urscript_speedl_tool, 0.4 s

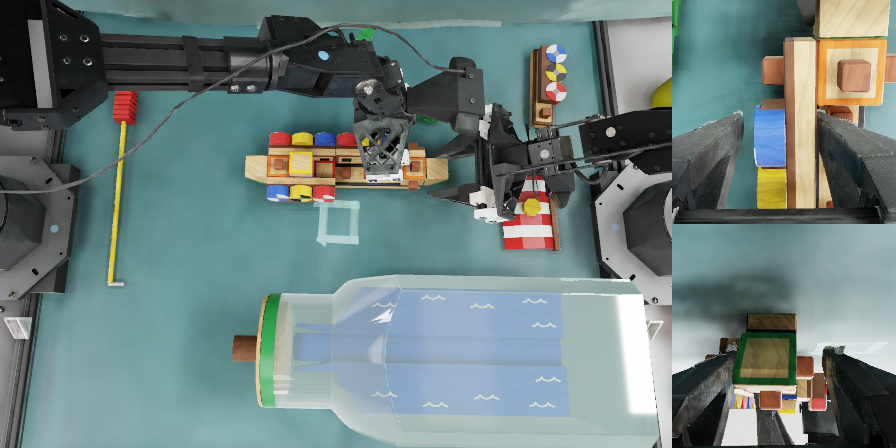R 153 626 204, -71 70 3, -3 1 -100, 46. L 85 622 248, 27 96 -2, -3 -1 -100, 38. Camera 667, 1 98 21, 100 -1 0

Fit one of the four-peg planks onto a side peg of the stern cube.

speedl(in_tool([-0.014, -0.008, -0.073, 0.01, 0.01, 0.02]), a=5) # right
rq_move(78) # right
speedl(in_tool([-0.001, 0.000, -0.113, 0.00, 0.00, 0.00]), a=5) # left
rq_move(113) # left
